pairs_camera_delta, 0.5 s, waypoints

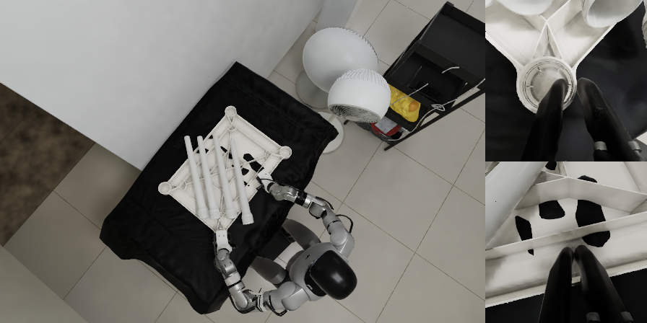R 84 82 1441, -45 -34 83, 77 -61 18, 0. L -76 343 1377, 5 -40 91, 99 -11 -10, 8. Camera 1455, 0 -24 -97

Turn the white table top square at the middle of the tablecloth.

R: position x=-9 y=-15 z=+11 rotation rx=-3.0 ry=+3.2 rz=-1.5 | L: position x=+0 y=+8 z=+2 rotation rx=+0.7 ry=-7.1 rz=-2.8 grip=-8
